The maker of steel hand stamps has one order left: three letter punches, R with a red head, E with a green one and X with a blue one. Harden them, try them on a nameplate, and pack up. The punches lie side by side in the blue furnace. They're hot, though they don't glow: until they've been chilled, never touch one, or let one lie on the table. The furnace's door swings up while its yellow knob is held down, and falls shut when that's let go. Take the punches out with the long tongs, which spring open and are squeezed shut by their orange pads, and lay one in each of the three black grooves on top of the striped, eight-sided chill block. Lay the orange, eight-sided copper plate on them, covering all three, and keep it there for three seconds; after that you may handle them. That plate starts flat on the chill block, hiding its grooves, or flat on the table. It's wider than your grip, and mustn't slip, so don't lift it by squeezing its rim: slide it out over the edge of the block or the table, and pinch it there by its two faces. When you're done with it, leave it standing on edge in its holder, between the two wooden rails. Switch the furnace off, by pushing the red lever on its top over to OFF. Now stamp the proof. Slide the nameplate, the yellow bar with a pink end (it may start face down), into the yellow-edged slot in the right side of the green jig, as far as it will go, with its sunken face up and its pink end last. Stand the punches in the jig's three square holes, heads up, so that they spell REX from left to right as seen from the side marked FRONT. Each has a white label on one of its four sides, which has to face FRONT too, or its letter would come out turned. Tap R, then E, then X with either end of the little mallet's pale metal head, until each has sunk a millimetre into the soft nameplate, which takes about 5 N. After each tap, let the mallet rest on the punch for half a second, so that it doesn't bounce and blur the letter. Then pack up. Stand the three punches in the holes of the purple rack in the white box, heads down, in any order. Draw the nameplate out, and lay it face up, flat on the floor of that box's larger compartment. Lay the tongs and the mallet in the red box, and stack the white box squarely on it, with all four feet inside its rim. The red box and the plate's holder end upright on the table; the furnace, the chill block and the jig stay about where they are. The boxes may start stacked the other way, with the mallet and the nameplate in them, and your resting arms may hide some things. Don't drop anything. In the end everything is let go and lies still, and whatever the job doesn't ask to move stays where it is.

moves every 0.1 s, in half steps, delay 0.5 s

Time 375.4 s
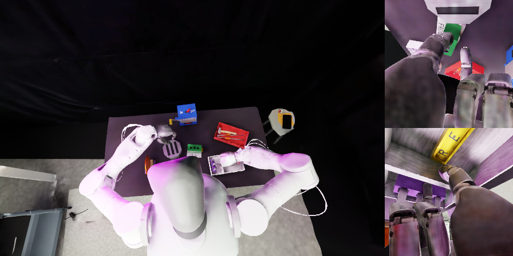C568 R549787301484599502599516497025e609679275 L463756338521596480559504581020e385708261

R500500500
R500500500500500500500
hold
hold
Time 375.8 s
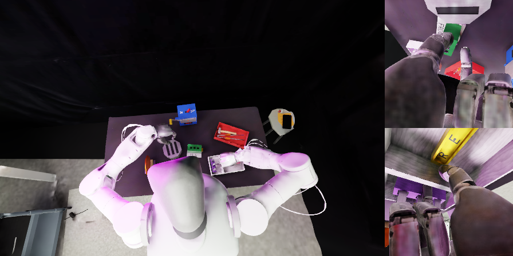C568 R549788302484599502599517497025e608679276 L463756338521596480559504581020e385708261

hold
R500502500500500500476
R500502500500500500476
R500500500500500500494
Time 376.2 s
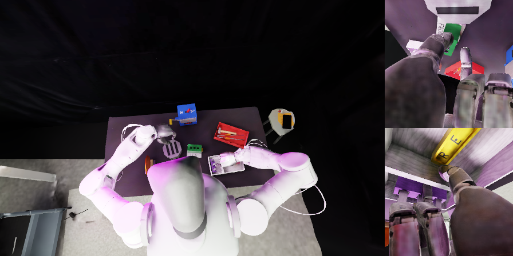C568 R549788302483599502599517497025e608679276 L463756338521596480559504581020e385708261

R500500500500500500494
R500500500500500500494
hold
hold
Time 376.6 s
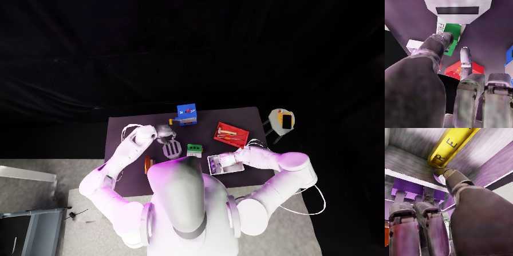C568 R549789302483599502599517498009e608679276 L463756338521596480559504581020e385708261

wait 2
R500490500501500496494
R500478500502500492494
R500474502502500490494
R500474502502500490494
R500474500502500492494
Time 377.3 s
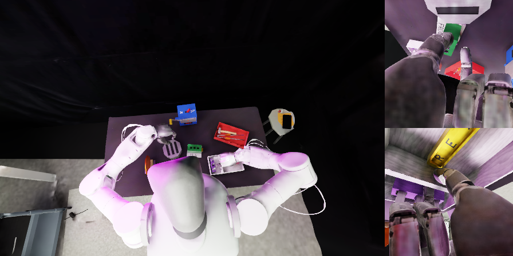C568 R549789302483599502599517498009e608679276 L463756338521596480559504581020e385708261

R500474500500500492494e496468501
R500486502e491474510
R499494504
hold
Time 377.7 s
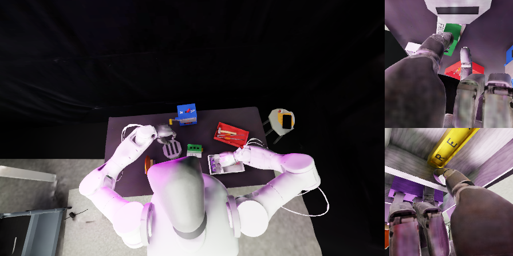C568 R549784301489599503599511498009e609676274 L463756338521596480559504581020e385708261

hold
hold
hold
R495464530
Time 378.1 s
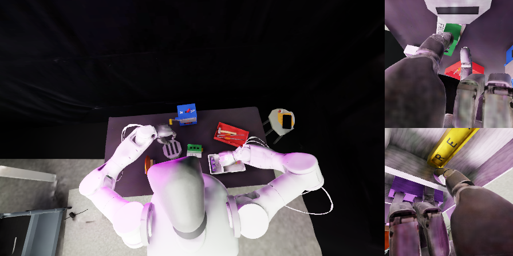C568 R549780302493600503600507498009e609672274 L463756338521596480559504581020e385708261

R490430559
R494452544
R500488510e492484508
Re492488508
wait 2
